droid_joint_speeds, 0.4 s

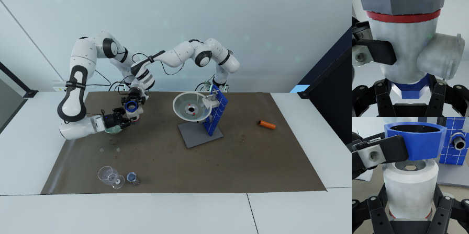R joints -16 33 6 -88 55 66 -131, 533 -264 205, -51 84 -21, 86 52 -1, 66. L joints -70 50 -5 -69 118 93 55, 534 -257 275, 95 8 31, -8 100 -2, 60. Camera 1044 -33 878, -59 3 -81, 2 100 2

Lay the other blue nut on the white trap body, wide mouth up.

[0.00, 0.00, 0.00, 0.00, 0.00, 0.00, 0.00, 0.70, -0.02, 0.02, 0.03, 0.02, -0.02, 0.00, 0.01, 0.78]
